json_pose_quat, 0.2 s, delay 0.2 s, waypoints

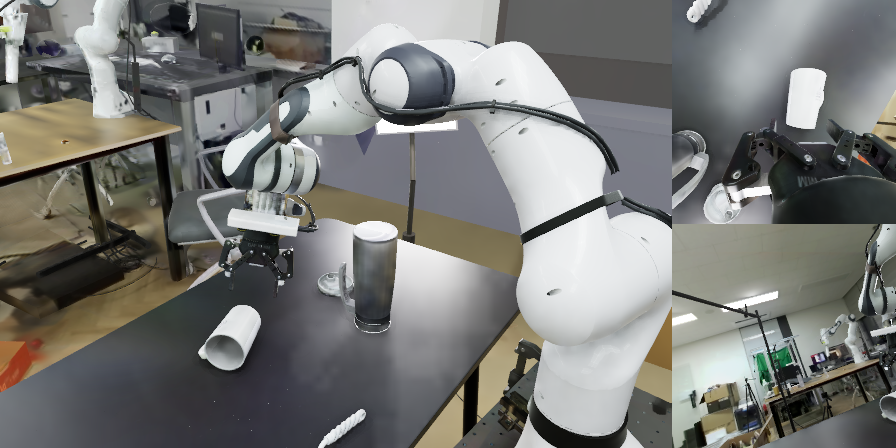R 657 14 115, -11 35 -93, 75 64 15, 88. Camera -163 629 757, 62 -66 -43, -73 -69 0
{"arm": {"position": [0.657, 0.014, 0.115], "rotation": [0.125, -0.401, -0.897, -0.141], "gripper": 0.088}}

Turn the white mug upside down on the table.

{"arm": {"position": [0.654, 0.017, 0.103], "rotation": [0.138, -0.402, -0.890, -0.166]}}
